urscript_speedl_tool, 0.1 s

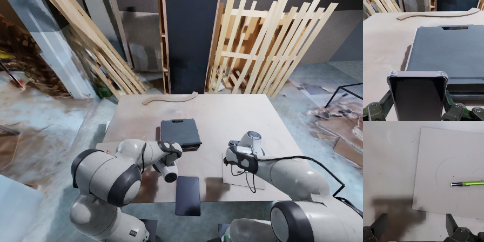R 369 933 437, -2 100 0, 100 2 -3, 88. L -101 961 571, -15 56 82, 99 5 15, 76. Camera 1109, 1 74 67, 100 -2 0

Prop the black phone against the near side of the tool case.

speedl(in_tool([0.000, 0.000, 0.000, 0.00, 0.00, 0.00]), a=5) # right
rq_move(0) # right
speedl(in_tool([0.000, 0.000, 0.000, 0.01, -0.01, -0.03]), a=5) # left
rq_move(152) # left
